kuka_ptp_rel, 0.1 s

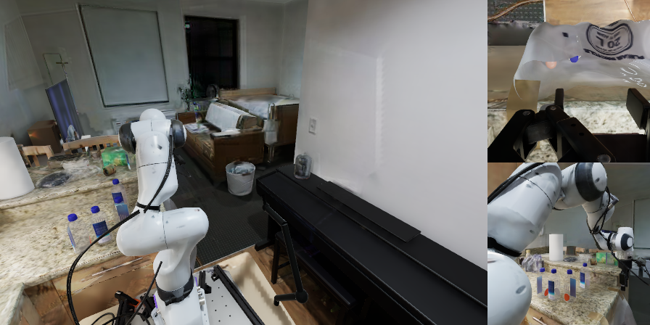R joints -9 33 -1 -96 1 129 -99, 668 -114 72, 0 0 -100, -100 0 0, 66. Camera -576 45 757, 80 -43 -41, -47 -88 0

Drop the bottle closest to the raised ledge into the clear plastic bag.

GRIP(65.5)
